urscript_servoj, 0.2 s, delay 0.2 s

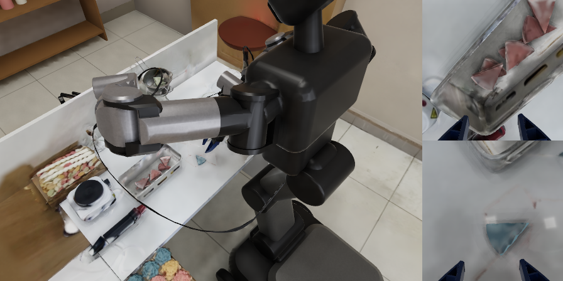R joints -61 -21 77 -106 138 -68 129, 248 128 101, 14 41 -90, 87 -49 -9, 42. L joints -80 87 -87 -99 -83 -68 -79, 363 361 203, 0 0 -100, -64 -76 0, 37. Camera -276 610 1011, 45 -44 -77, -70 -72 0
servoj([-1.0702, -0.3689, 1.3433, -1.8550, 2.4140, -1.1888, 2.2474]) # right
rq_move(150) # right
servoj([-1.3970, 1.5184, -1.5235, -1.7196, -1.4500, -1.1854, -1.3734]) # left
rq_move(163) # left

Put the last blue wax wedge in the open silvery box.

servoj([-0.9651, -0.3192, 1.4144, -1.8496, 2.6933, -1.2103, 2.4476]) # right
rq_move(116) # right
rq_move(162) # left
